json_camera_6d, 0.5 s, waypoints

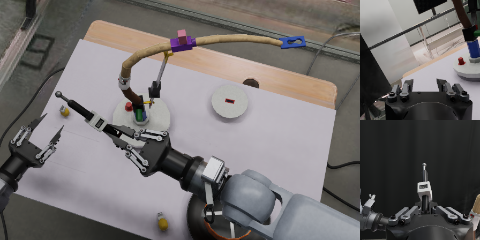R -137 19 727, -88 -44 19, 47 -84 27, 15. L -318 6 942, 42 -71 56, 79 59 16, 50. Camera 983, 0 -39 -92
{"right": {"position": [-0.137, 0.019, 0.727], "rotation": [-0.036, -0.330, -0.943, 0.475, -0.836, 0.274], "gripper": 0.015}, "left": {"position": [-0.318, 0.006, 0.942], "rotation": [0.444, -0.381, -0.811, 0.794, 0.587, 0.159], "gripper": 0.050}}

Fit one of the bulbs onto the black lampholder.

{"right": {"position": [-0.137, 0.019, 0.727], "rotation": [-0.036, -0.330, -0.943, 0.475, -0.836, 0.274], "gripper": 0.000}, "left": {"position": [-0.345, 0.012, 1.015], "rotation": [0.175, -0.549, -0.817, 0.872, 0.472, -0.130], "gripper": 0.050}}
